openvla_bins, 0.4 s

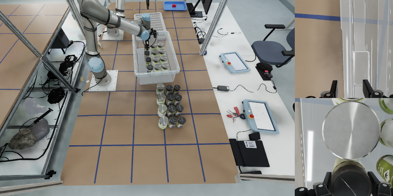R -4 -534 1347, 2 50 87, 11 86 -50, 59. L 4 -1233 1740, 1 50 86, 10 86 -50, 44. Camera 997, -2 -50 -87

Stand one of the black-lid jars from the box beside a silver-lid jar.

127 116 107 128 128 128 50 128 128 128 128 128 128 129
